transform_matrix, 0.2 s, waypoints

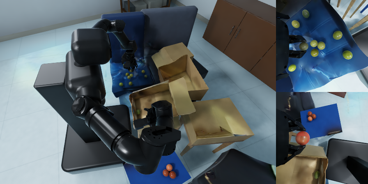R 304 -265 248, -1 -8 -100, -2 100 -8, 52. L 343 493 55, 0 0 -100, -79 61 0, 33. Camera 110 -566 1126, 17 57 -80, 96 -28 0
right matrix: -1.000 -0.016 -0.010 0.304 -0.015 0.997 -0.077 -0.265 0.011 -0.077 -0.997 0.248; gripper: 0.052
left matrix: -0.608 -0.794 0.002 0.343 -0.794 0.608 0.001 0.493 -0.002 -0.001 -1.000 0.055; gripper: 0.033

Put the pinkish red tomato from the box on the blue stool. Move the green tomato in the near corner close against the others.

right matrix: -1.000 -0.001 -0.007 0.319 0.000 0.998 -0.062 -0.331 0.007 -0.062 -0.998 0.232; gripper: 0.049
left matrix: -0.607 -0.795 0.004 0.343 -0.795 0.607 -0.002 0.492 -0.001 -0.004 -1.000 0.056; gripper: 0.029
